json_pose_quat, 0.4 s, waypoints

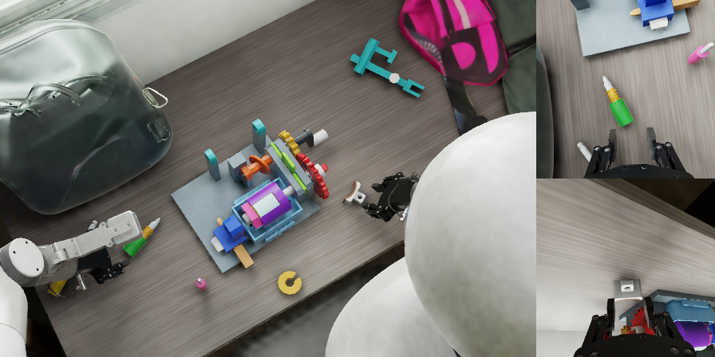R 256 -152 62, 44 25 -86, -47 88 1, 35. L 399 296 84, 5 -48 -88, -99 9 -11, 36. Camera 52 198 1220, 27 -16 -95, -51 -86 0
{"right": {"position": [0.256, -0.152, 0.062], "rotation": [0.254, -0.233, 0.936, 0.071], "gripper": 0.035}, "left": {"position": [0.399, 0.296, 0.084], "rotation": [0.144, 0.644, -0.724, 0.201], "gripper": 0.036}}

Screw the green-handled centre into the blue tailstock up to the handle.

{"right": {"position": [0.255, -0.154, 0.057], "rotation": [0.255, -0.239, 0.935, 0.065]}, "left": {"position": [0.404, 0.299, 0.067], "rotation": [0.148, 0.744, -0.619, 0.204]}}
